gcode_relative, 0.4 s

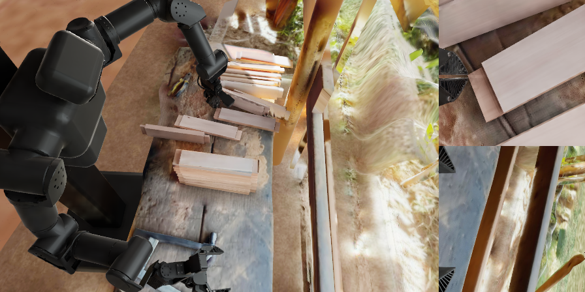R 485 -332 159, 80 20 -57, 27 -96 3, 108. L 361 474 35, 4 24 -97, -62 -75 -21, 6. Camera 461 -466 1156, -4 53 -85, 100 8 0

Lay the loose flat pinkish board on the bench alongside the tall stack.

T2 G91 G1 X13.8 Y-5.9 Z40.3 A-7.2 B-3.0 C13.2 S30.9
